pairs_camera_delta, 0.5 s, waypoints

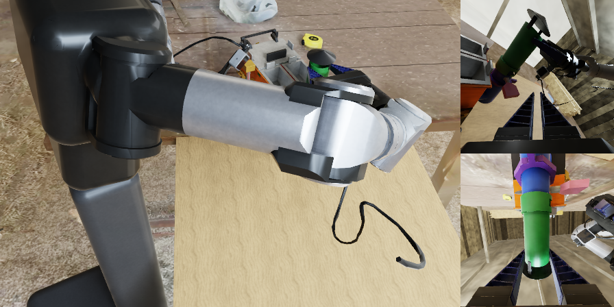R 201 -190 1014, -31 -50 81, -95 22 -23, 48. L 110 -101 1023, 96 22 -19, -20 2 -98, 15. Camera 895, 0 -69 -73

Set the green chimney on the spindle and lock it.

R: position x=+0 y=+4 z=+4 rotation rx=+0.0 ry=-0.1 rz=+0.1 grip=-45 | L: position x=+0 y=+0 z=+0 rotation rx=-0.1 ry=+0.0 rz=-0.1 grip=-1
